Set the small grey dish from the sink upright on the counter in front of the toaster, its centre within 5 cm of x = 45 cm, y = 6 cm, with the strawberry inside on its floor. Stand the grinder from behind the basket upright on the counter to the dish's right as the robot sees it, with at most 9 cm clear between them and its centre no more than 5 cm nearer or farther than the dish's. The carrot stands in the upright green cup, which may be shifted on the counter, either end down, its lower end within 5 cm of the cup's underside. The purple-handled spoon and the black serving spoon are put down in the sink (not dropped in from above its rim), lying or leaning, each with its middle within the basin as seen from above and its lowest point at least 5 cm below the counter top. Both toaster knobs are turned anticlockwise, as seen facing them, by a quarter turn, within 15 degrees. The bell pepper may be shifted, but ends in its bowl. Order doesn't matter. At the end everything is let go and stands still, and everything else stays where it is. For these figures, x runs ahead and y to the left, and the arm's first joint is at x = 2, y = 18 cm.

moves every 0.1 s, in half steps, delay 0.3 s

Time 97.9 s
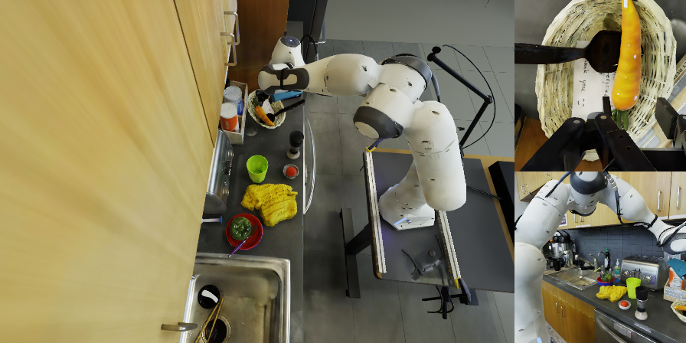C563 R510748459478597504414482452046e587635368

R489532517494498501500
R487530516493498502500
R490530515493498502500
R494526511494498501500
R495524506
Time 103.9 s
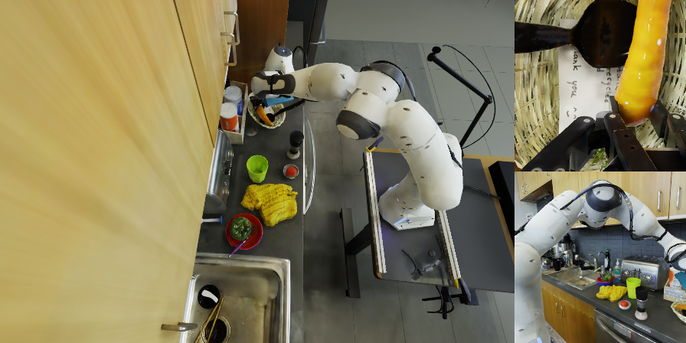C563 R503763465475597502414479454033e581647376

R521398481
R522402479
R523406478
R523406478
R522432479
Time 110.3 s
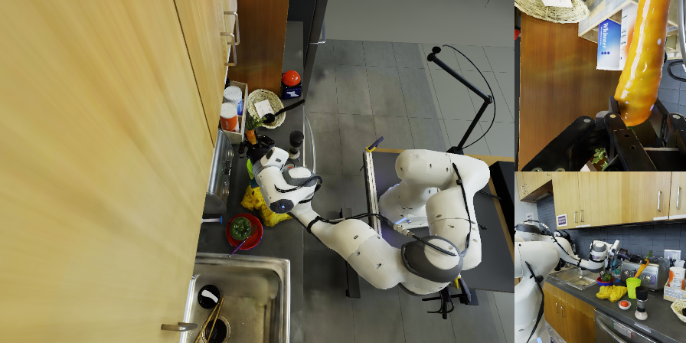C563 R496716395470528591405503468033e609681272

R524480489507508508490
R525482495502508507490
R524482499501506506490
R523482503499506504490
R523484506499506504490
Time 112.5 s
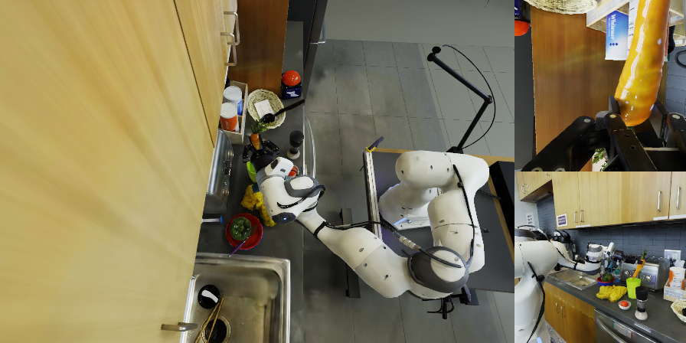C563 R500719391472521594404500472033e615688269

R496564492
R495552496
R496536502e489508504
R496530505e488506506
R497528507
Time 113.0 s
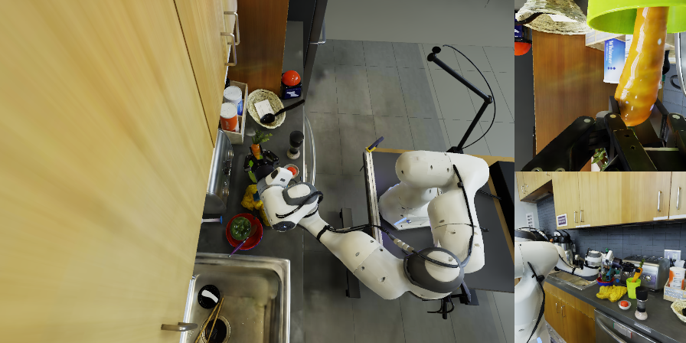C563 R501730388472522593404500471033e616689269

R498532506
R498536506
R497536507
R497536507e481496508
R495530509e478492508
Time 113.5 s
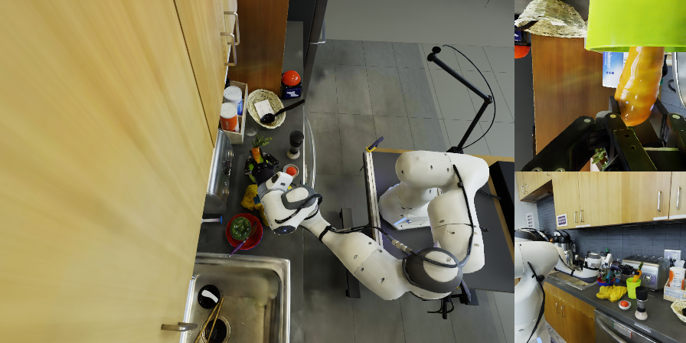C563 R501733387471520594404500470033e616690269

R497526510
R497522510
R498520512
R500520510
R500520510
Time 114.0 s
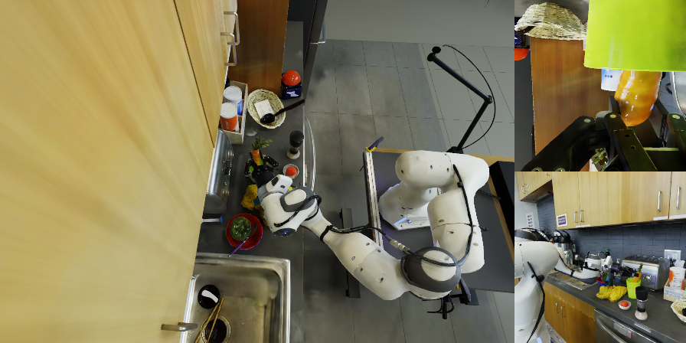C563 R500736387471519594405500470033e615689269

R498516509
R498512506
R499506504
hold
hold
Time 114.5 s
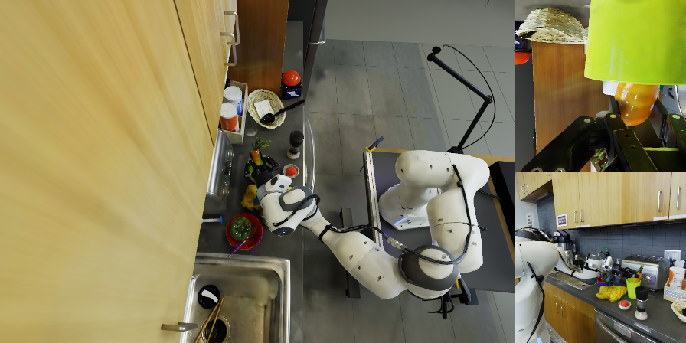C563 R500738388472520594404500471033e613689270

hold
hold
R501498498500500500528
R501498498500500500528
R501498498500500500528
R501498498500500500520
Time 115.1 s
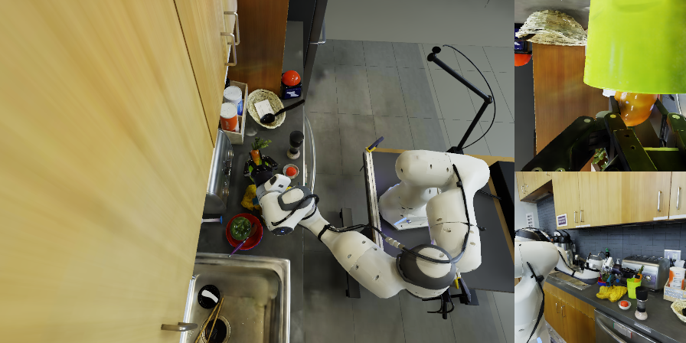C563 R500738388472521594404500472033e613689270

R501498498500500500510
hold
hold
hold
hold
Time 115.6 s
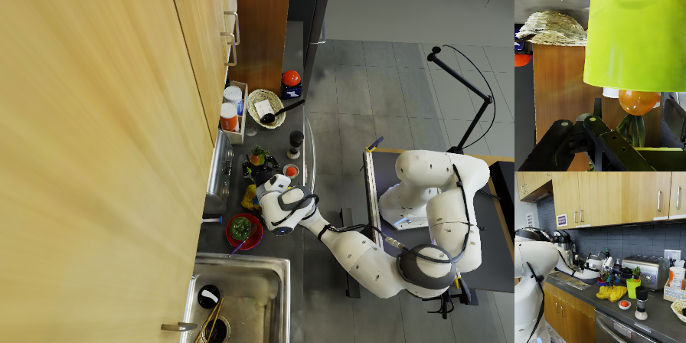C563 R500738388472521594404500472061e614688270

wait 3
R509490474
R517480447
R523472424
R529466410
R533464411495492483500e571420485
R536466418491486470500e565390496
R541472427486484457500
R549478434479484450500
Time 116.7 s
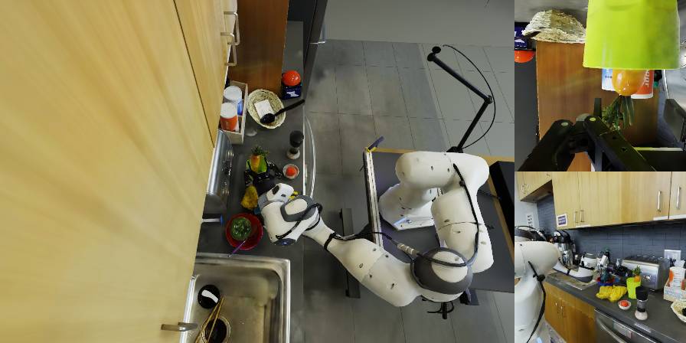C563 R503735375471520594404501471061e622683268

R561490459477484446500
R572502484476482444500
R572514525473482445500
R563524556472480446500
R548528575470478448500
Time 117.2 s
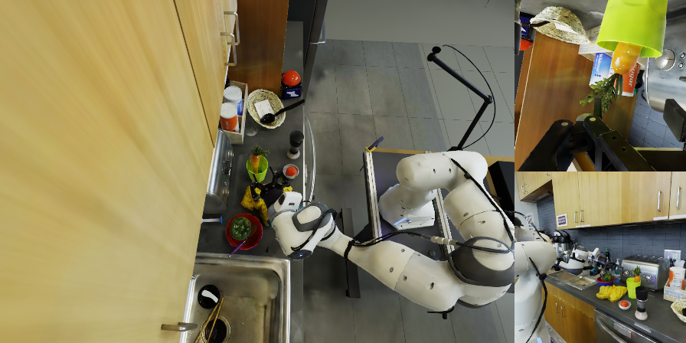C563 R510729363469533589411524461061e632664269

R537528584469478449500
R526526585467478452500
R519522585465478454500
R513518585464478458495
R510516583463478460495
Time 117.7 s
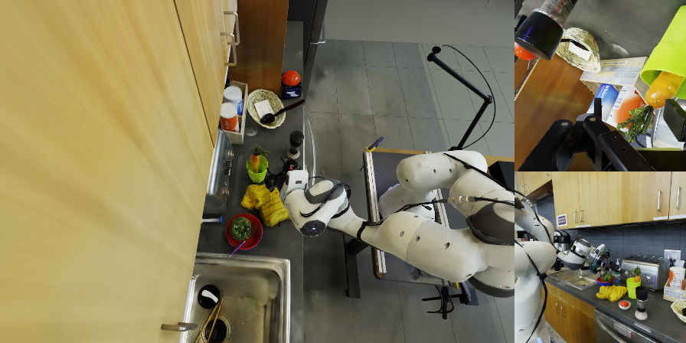C563 R521732376475552582428546449061e630643281

R507514583463478463495
R506512582464478465500
R500508582464476468500
R494502583464476471500
R492498586465476474500
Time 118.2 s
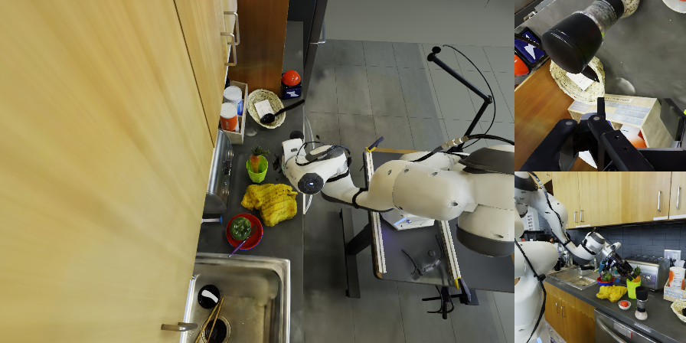C563 R528735394486570570448554434055e620625302

R494496590465476474500
R493494592465476477500
R491492593465476479500
R489490589465476482494
R484484564475482490494
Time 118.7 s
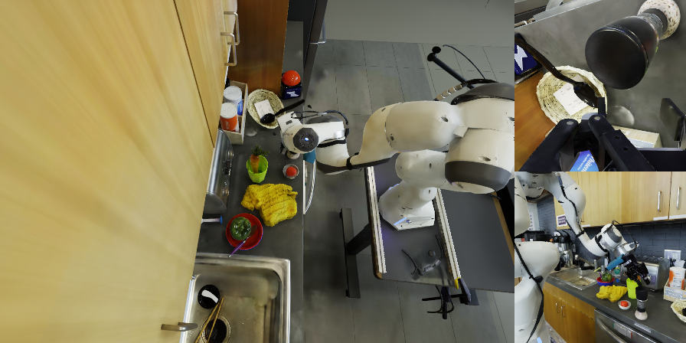C563 R532738410494584554468549419055e617614330

R484480567476480491500
R490484569478478490500
R499492581477476484500
R506498595480474484500
R511506604482472481500
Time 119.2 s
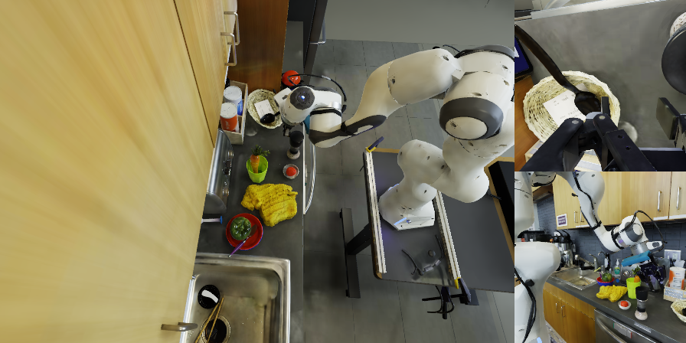C563 R533737424497593536483535408048e619612352

R512514605482472481500
R512522605484470479500
R511530604482470481500
R510538606484470482500
R503540579489478486500
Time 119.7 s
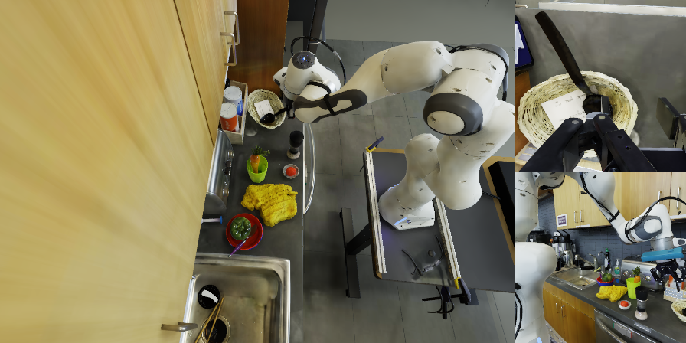C563 R536735439499598520502520402048e614614356

R502550571490478487500
R499556561490480487500
R499560558489480488500
R499554548492486491500
R498560540492488491500
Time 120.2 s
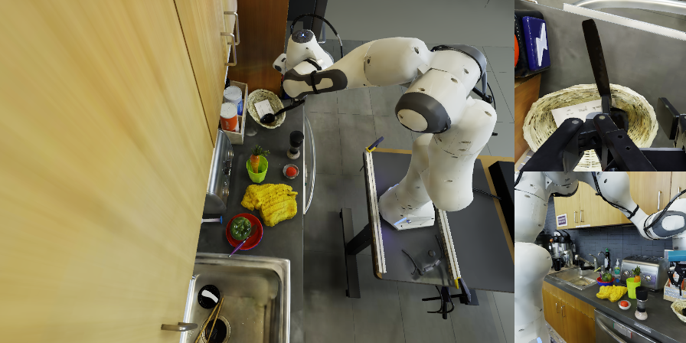C563 R539735453503599511519510402048e605619361

R497562529493490492500
R495562525492490494500
R495562522494492495500
R498560522494492495500
R499560520494492495500
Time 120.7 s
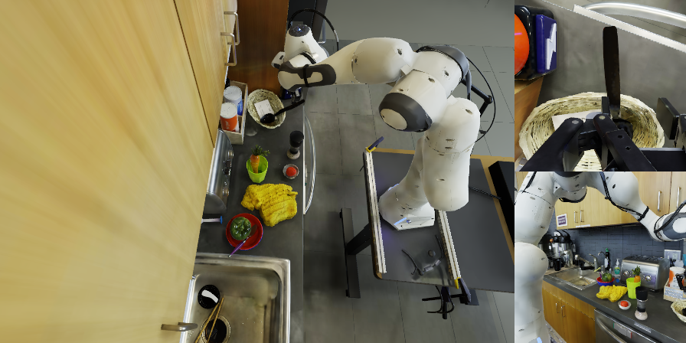C563 R540739458506600507527505404048e599623365

R498560519494494495500
R498558519495494496500
R497554516495496496500e470532524
R497550513
R497544510
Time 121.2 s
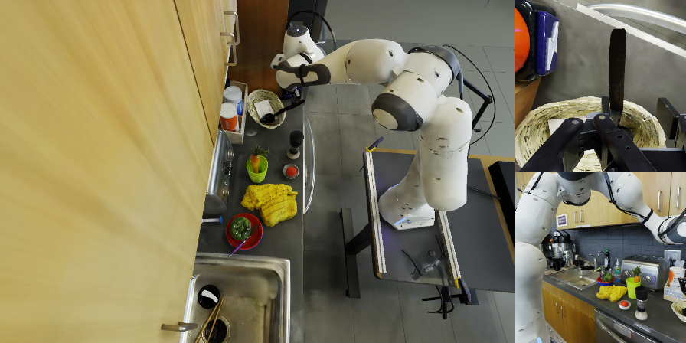C563 R540742460507600504532502405048e597626367

R500542510
R501540508
R501540508
R501532506
R499520504
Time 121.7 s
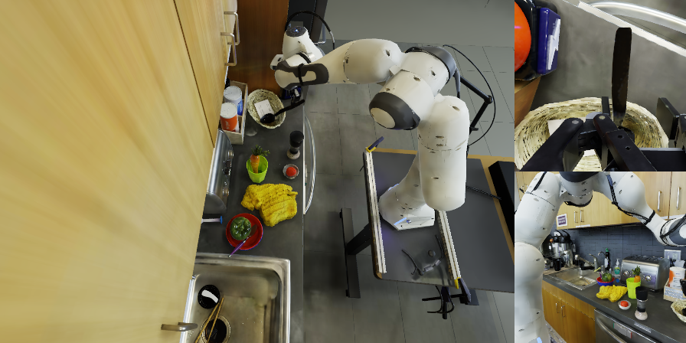C563 R540745461507600503533501406048e595628369

R497506503
R497496500
R498492499
R501492498
R503494497
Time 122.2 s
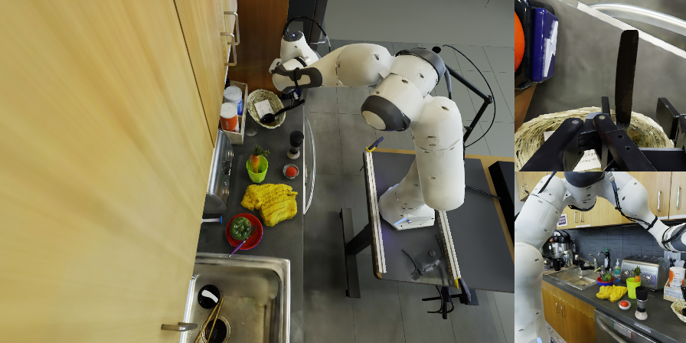C563 R540750462509600503533500406048e592630370

R503496497
R504496495
R504496495
R502496494
R504496495
R504498495
R504500495
R504502495
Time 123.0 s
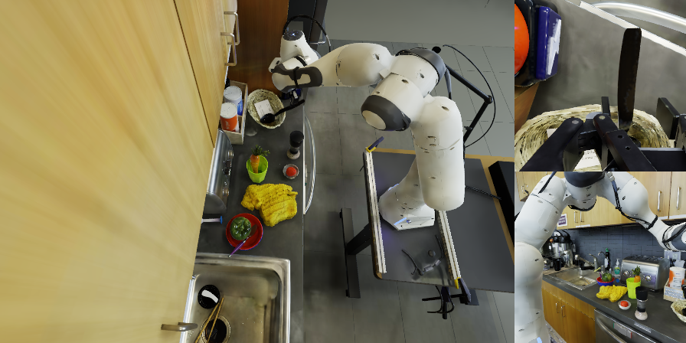C563 R539749462508600503533500406048e593630370

R503502497
hold
hold
hold
hold
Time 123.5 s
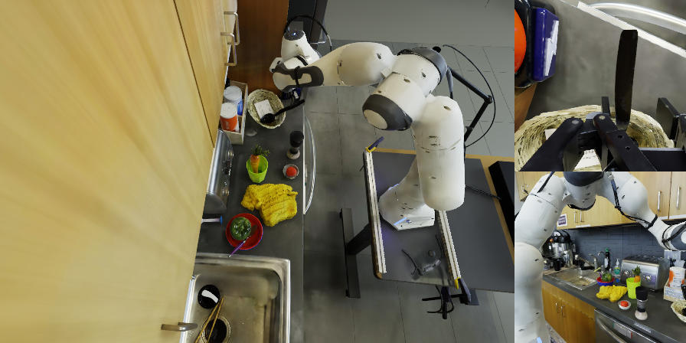C563 R540749462508600502533499406048e593630370

R499516502
R499534502
R497534503
R498542506
R498546512
R499548514
R499542517
R499538517
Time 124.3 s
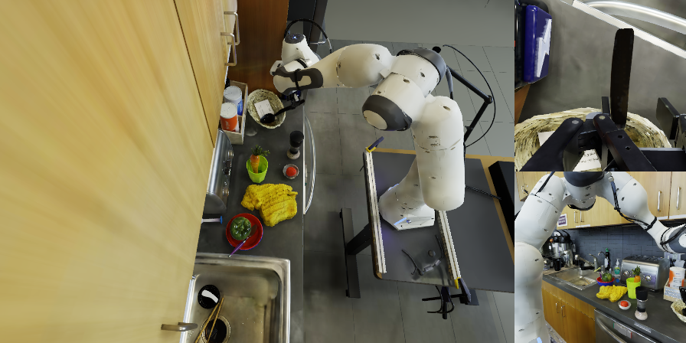C563 R540752460508600502533499406048e593630370

R497534516
R497534516
R497536516
R497536516
R497534516
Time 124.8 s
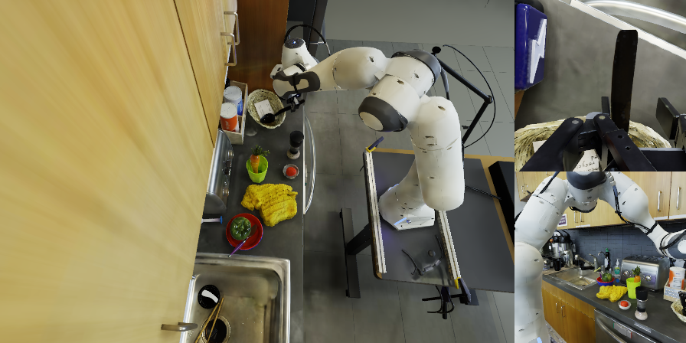C563 R541756460508600502533499406048e591632371

R497528516
R496524515
R496518515
R496516515
R496516515
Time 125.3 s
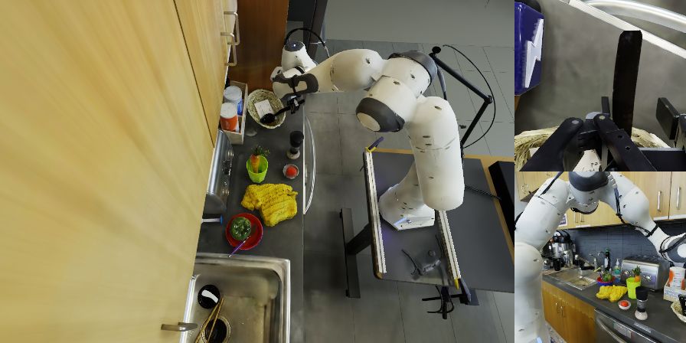C563 R541759460508600502533499406048e590633371

R496516515
R496516515
R496512512
R495506509
R493500505
R495498503
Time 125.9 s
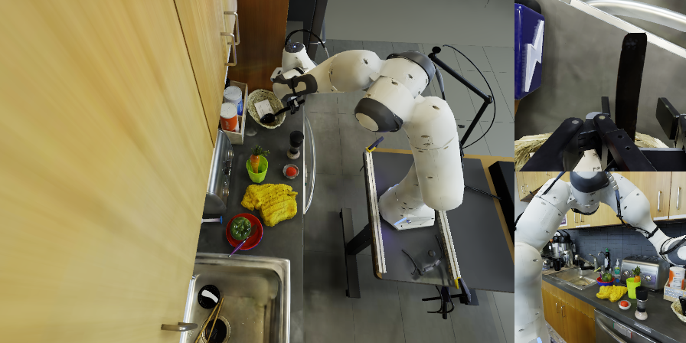C563 R541761461508600502533500406048e589634372

R497496500
hold
R503498497
R504498495
R504498495
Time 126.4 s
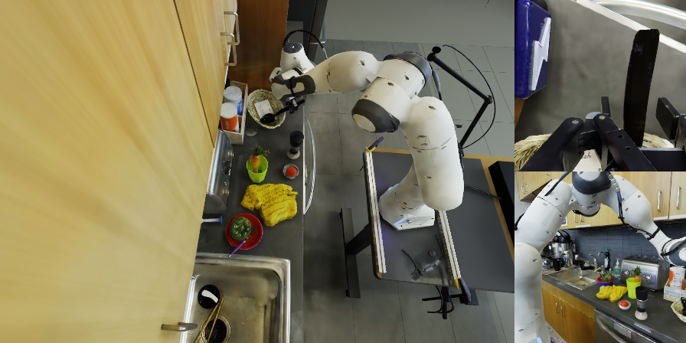C563 R540762463508600503533500406048e588636372

R504498495
R504498495
R504498495
R504498495
R504498495
R503498497
R503498497
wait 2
R501498498500500500460
R501498498500500500460
R501498498500500500460
R501498498500500500466
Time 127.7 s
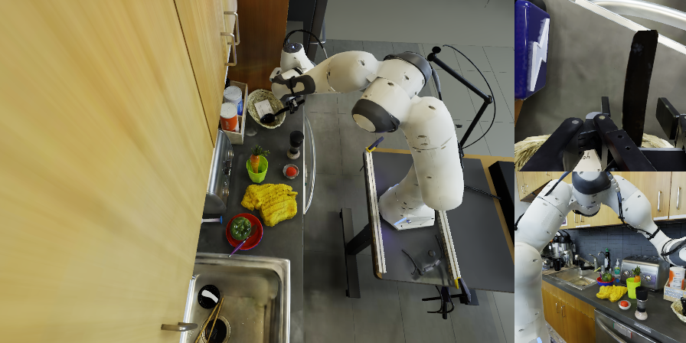C563 R541762462508600503533500406045e588636372

R501498498500500500476
R501498498500500500483
R501498498500500500483
R501498498500500500483
hold
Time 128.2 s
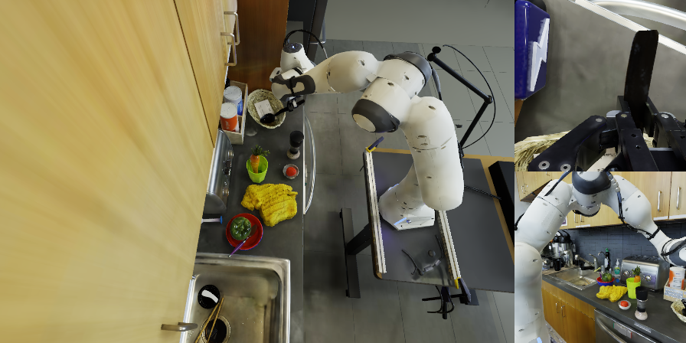C563 R541762462508600503533500406017e589635372

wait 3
R500462500
R500426500
R500392500
R500372500
R498366499
R497368500
R497410500
R497448503
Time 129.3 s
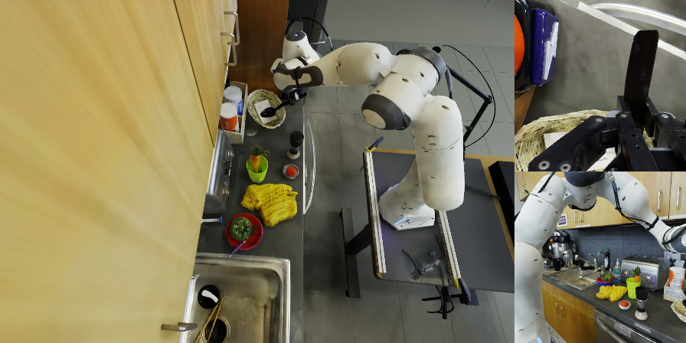C563 R541745462507600502534499406017e594629370

R499482504504502495490
R499500507505502494490
R498504509505502494490
R498504509505502494490
R497504507505502494490
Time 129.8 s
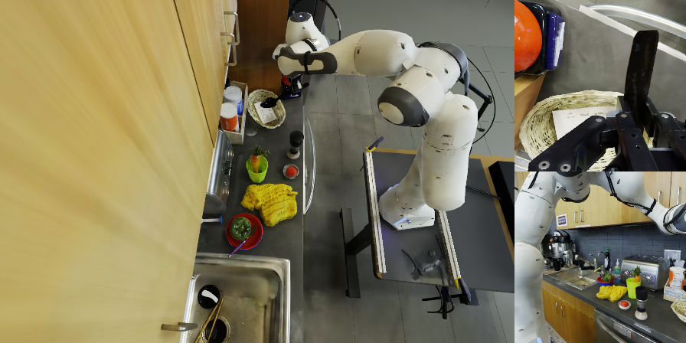C563 R541733461505600500534499406017e600624368

R497504507504502495490
R495504509
R497502510
R497500510
R498498506
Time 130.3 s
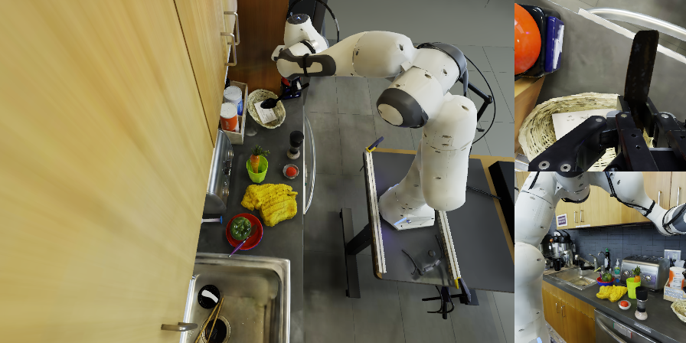C563 R541734461508600502533499406017e600624368

hold
hold
hold
hold
hold
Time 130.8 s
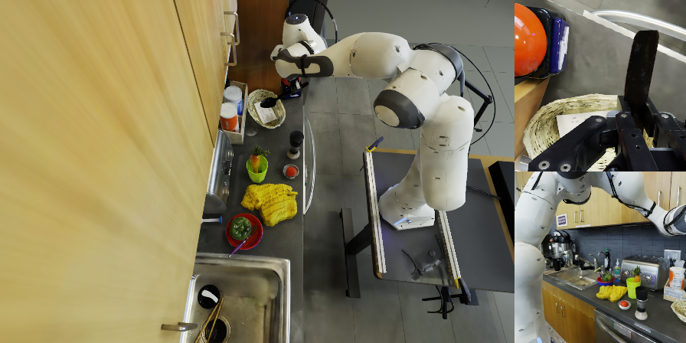C563 R540734463509600503533500406017e599625368

R501472493499494502490
R499442489499490504490
R499420476499486504490
R499404460499482507490
R499404440498480509490
R499412425497478507490
R502428409495478509490
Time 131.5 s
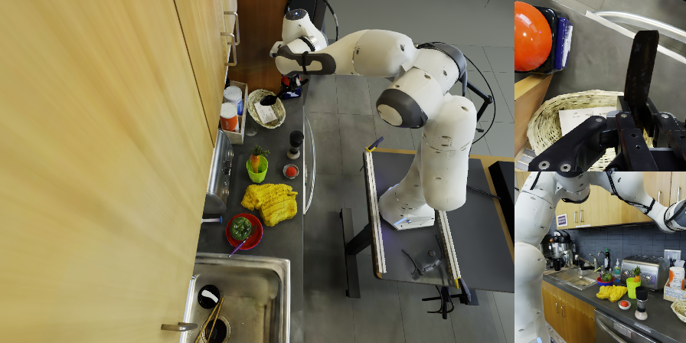C563 R540726462509600504536501407017e602622366

R504442400495480509490
R504454393495480509490
R504460387497482507490
R502466383497482507490
R499470381495482509490
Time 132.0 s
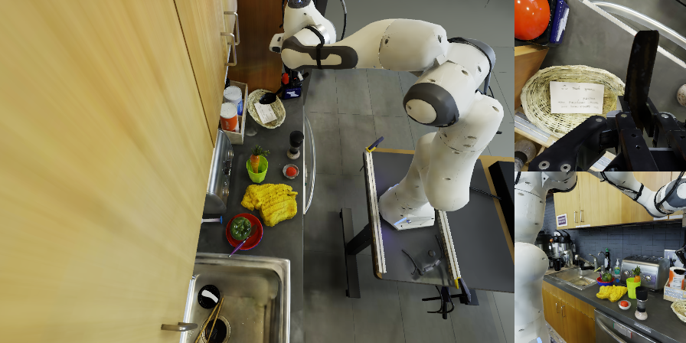C563 R538712451506600505547502412017e613615363

R497476379495480509490
R497480379495480509490
R499484381495480509490
R499488381497482510490
R499492381498482509490
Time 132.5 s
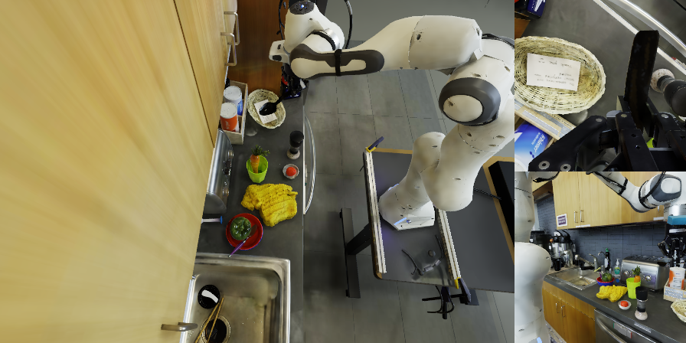C563 R536707434504600505555502417017e626611360

R496494381498482509490
R495496383498482509490
R494500384500482510490
R494502387500482510490
R491504387500482510490
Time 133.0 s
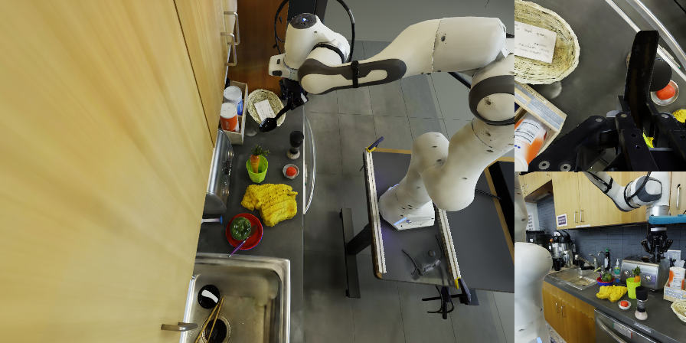C563 R534705415502600503563501423017e636609359

R489508390498482512490
R487510392500482513490
R489512393501482511490
R489514393501482511490
R489514393500482510490
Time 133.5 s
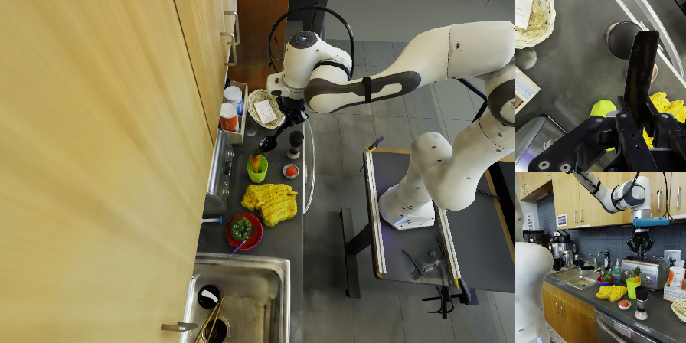C563 R532706396500600502570501429017e642608358

R488516395500482510490
R488518395500484510490
R488518395498484512490
R488520395497484510490
R488522395497484510490
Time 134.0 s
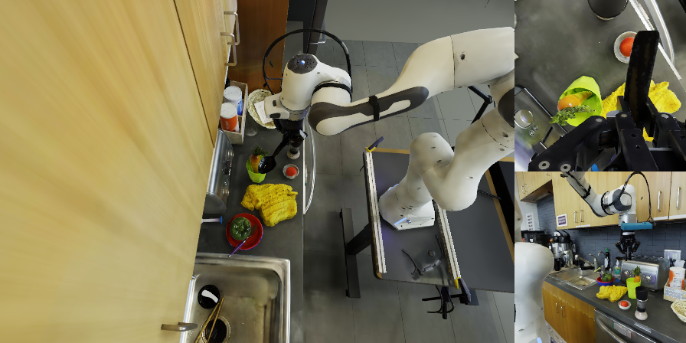C563 R529709379499600502577502436017e643608357

R486524393495486509490
R487526392495486509490
R484530392494486508490
R482532392494486508490
R480536394495488506490
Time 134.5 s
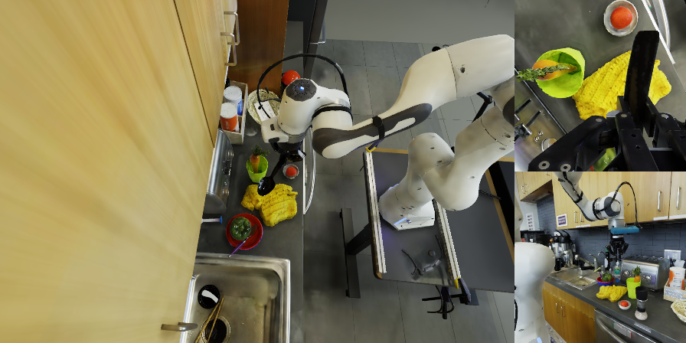C563 R526713362497600503582504443017e642608355

R479538396495488506490
R479542396495488506490
R478542397495488506490
R479544398495488506490
R479544398493488505490
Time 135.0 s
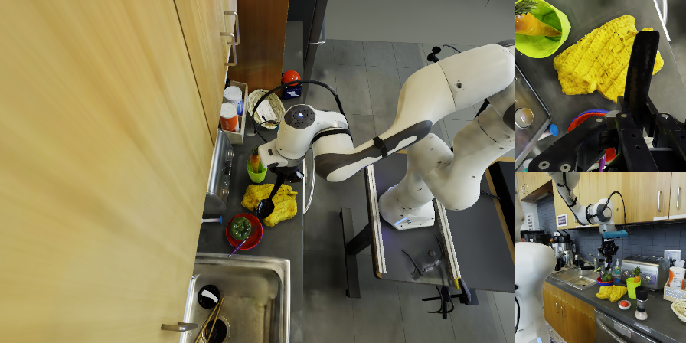C563 R524718345495600501587505450017e638608353

R479544398493488505490
R478544400495490503490
R475544400495490503490
R473544400495490503490
R470544401495490503490
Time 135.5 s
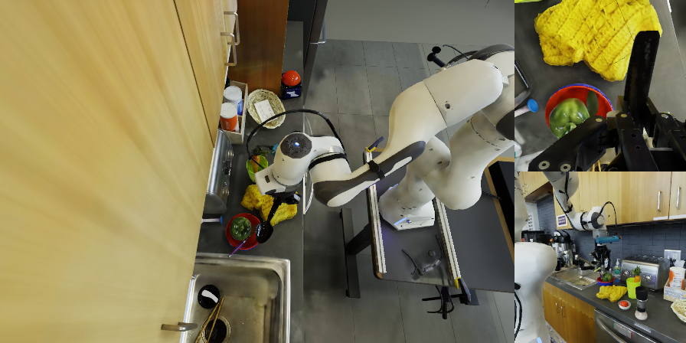C563 R521725328494600499590505457017e631609348

R468546402495490503490
R468548402495490503490
R468550402495490503490
R470550401495490503490
R470552401495492503490
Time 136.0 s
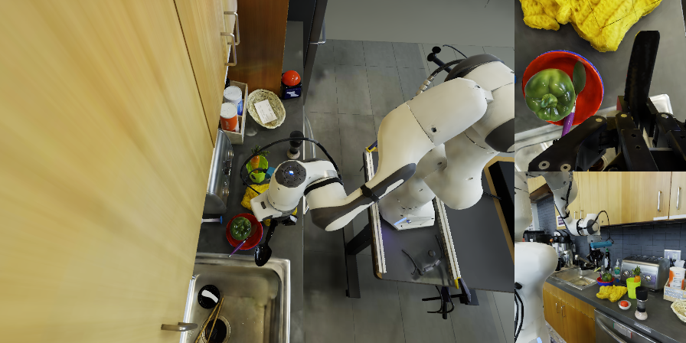C563 R518733312495600498593504463017e623611342

R470552404495492503490
R470554404493492502490
R470556404493492502490
R469556405493492502490
R470558406492490504490
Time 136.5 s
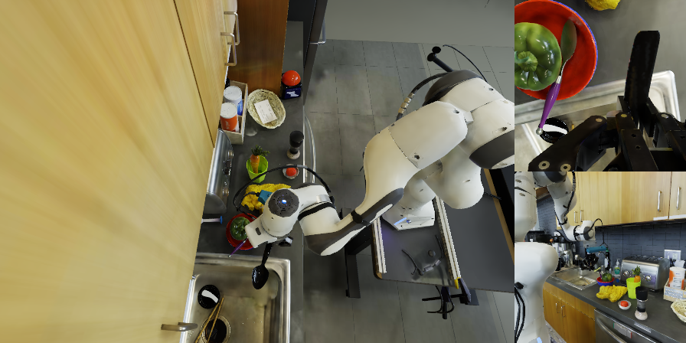C563 R515741297495600497595504468017e613614334

R470560406492490504490
R472562408492490504490
R471562409493490502490
R471564409493490502490
R469564411493490502490
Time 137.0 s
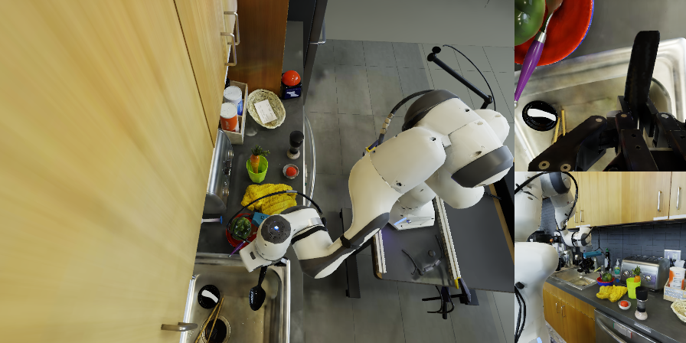C563 R512750283496600495596503472017e605620327

R469568411492490504490
R469568411492490504490e444562465
R471572412492490504490e445564466
R471572415490490502490
R468574422493492502490
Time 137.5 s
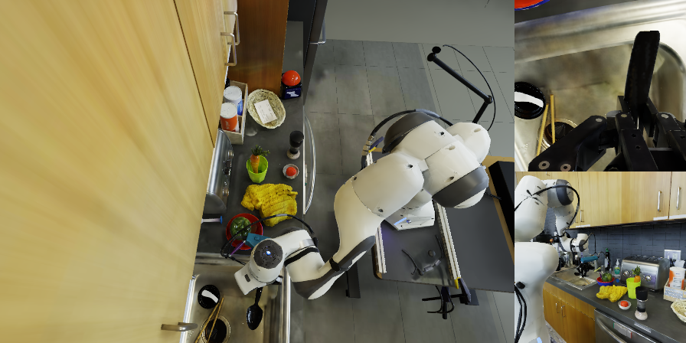C563 R508763268496600493597502477017e595629319

R467576427493492502490
R467580430492492504490
R467582430492492504490
R472586433492492504490
R472588436492492504490
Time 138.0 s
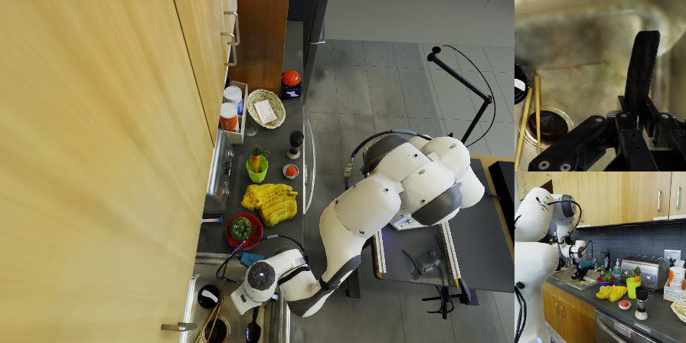C563 R505775256498600491598500482017e587641313

R475564451493494502490
R477562461495496503490
R480556468495498503490
R484554469495498503490
R489540473495498503490
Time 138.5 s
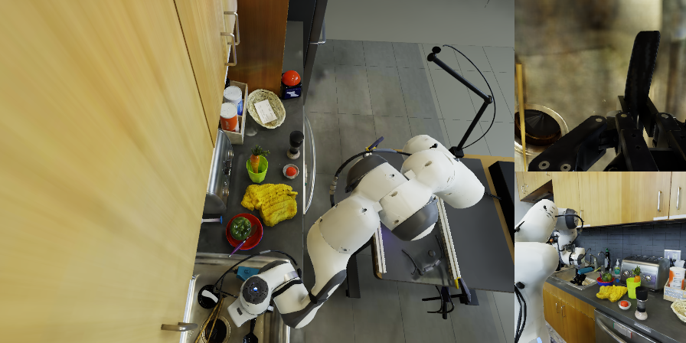C563 R503790248499599489599499483017e581653308

R489536476493498505490
R491532480493498505490
R492528481493498505490
R494526482495498503490
R494524482495498503490
